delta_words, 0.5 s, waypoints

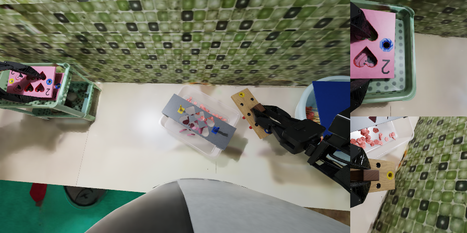R 254 445 140, -36 58 73, 90 0 45, 18. L -515 405 224, 37 92 13, -5 16 -99, 68. Camera 607, -6 96 26, 100 6 0

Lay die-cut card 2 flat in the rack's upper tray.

R right 0 tipaway 0 close 18 L left 3 up 19 near 2 tipaway 0 open 15
